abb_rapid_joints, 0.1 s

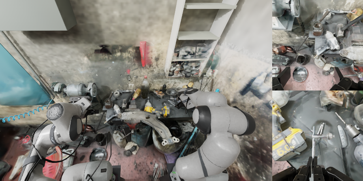R joints -7 13 -6 -133 53 152 -102, 564 -394 133, 34 29 -89, 68 -73 2, 6. L joints 5 -64 6 -161 1 126 7, 351 362 414, 50 0 -87, 2 -100 2, 88. Camera -57 32 1088, 67 0 -74, -3 -100 -2
T_ROB_R: MoveAbsJ [-7.3,12.6,-5.8,-132.9,52.6,151.6,-102.4], vmax, fine, tool0;
T_ROB_R: g_MoveTo 6.3;
T_ROB_L: MoveAbsJ [5.3,-64.2,6.1,-161.1,0.6,126.5,7.1], vmax, fine, tool0;
T_ROB_L: g_MoveTo 88.0;

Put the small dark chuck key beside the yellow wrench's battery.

T_ROB_R: MoveAbsJ [-10.9,22.1,-4.7,-127.0,60.7,151.0,-112.9], vmax, fine, tool0;
T_ROB_R: g_MoveTo 0.4;
